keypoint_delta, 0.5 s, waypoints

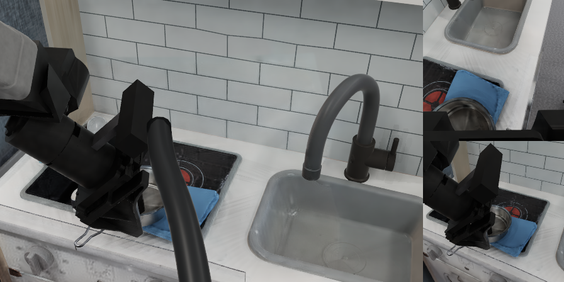R -98 475 467, 69 72 9, 4 9 -99, 34. Camera 570, 0 60 80, 100 0 0

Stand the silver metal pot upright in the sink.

R500500500501503466499497534
